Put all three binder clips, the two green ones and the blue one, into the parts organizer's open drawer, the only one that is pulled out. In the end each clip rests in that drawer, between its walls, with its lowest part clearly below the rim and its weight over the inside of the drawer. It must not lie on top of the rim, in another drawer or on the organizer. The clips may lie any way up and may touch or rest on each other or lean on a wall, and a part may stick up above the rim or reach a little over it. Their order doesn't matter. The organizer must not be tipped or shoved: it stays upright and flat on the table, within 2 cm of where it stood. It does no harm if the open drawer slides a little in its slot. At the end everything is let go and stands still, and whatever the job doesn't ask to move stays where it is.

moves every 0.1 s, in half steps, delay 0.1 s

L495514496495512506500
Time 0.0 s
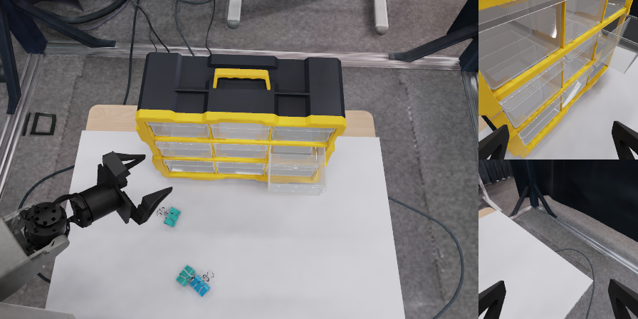C566 R552682246569537562566500425089e428671146 L457684323571538559563500423089e339657217

L489528491491524513500
L484536494492528519491
L483534496493528520491
L487534491492530519491
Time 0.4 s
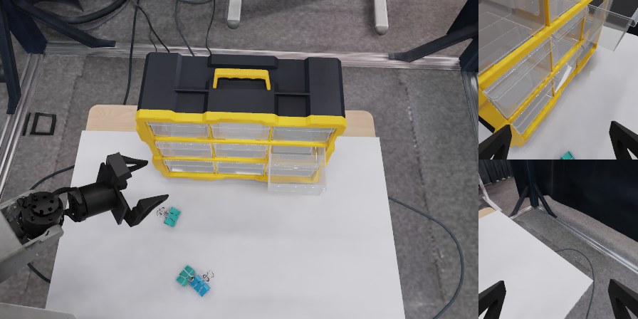C566 R552682246569537562566500425089e428671146 L456690321576548544550501414082e333656226

L488532495492530519495
L486532498496528520492
L487530497497528519495e469492576
L485532496498530521493e472490579
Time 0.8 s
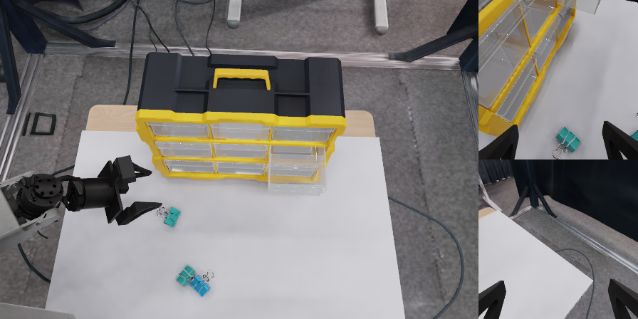C566 R552682246569537562566500425089e428671146 L454697319576560525531501405071e325655242

L486532498499528523495
L487530500502530520492
L490532494502530520495
L487534494503530521492
